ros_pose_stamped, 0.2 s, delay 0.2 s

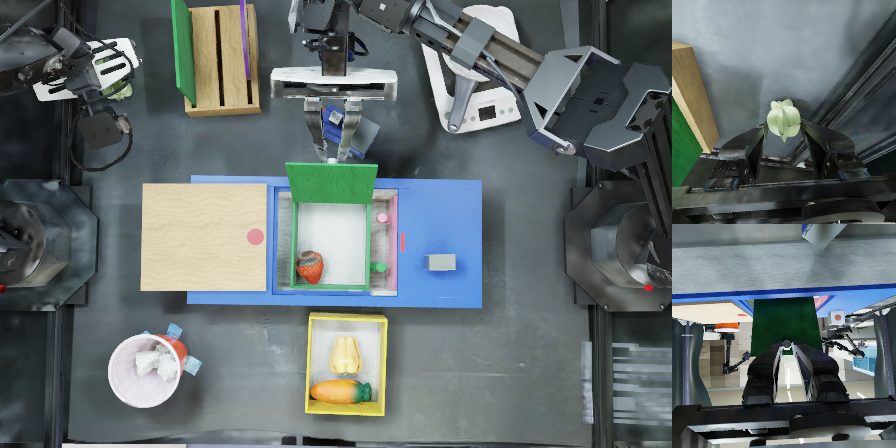R 108 -1 179, -82 2 -57, -3 -100 1, 13. L 265 349 29, 17 3 -98, -34 94 -3, 43. Camera -17 -1 848, 6 -1 -100, 0 -100 1
right_pose: {position: {x: 0.1076, y: -0.0014, z: 0.1795}, orientation: {x: -0.886, y: 0.017, z: 0.462, w: 0.002}}
right_gripper: {position: 0.0129}
left_pose: {position: {x: 0.2652, y: 0.3494, z: 0.0291}, orientation: {x: -0.175, y: 0.981, z: 0.002, w: 0.087}}
left_gripper: {position: 0.0426}

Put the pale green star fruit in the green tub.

right_gripper: {position: 0.0000}
left_pose: {position: {x: 0.2582, y: 0.3498, z: 0.0194}, orientation: {x: -0.170, y: 0.983, z: 0.013, w: 0.074}}
left_gripper: {position: 0.0315}
